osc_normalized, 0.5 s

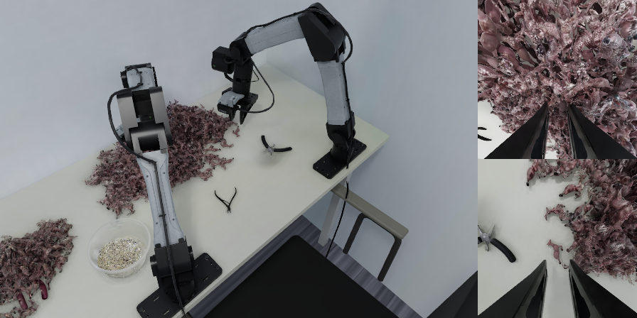R 314 -160 54, -11 27 -96, 94 35 -1, 33. L 398 101 44, -5 3 -100, 92 -39 -5, 29. Camera -336 447 787, 50 -48 -72, -69 -73 0

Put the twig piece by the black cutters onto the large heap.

[-0.017, -0.008, -0.098, -0.003, 0.013, -0.009, 0.43, -0.004, 0.004, 0.138, -0.004, -0.007, 0.008, 0.43]
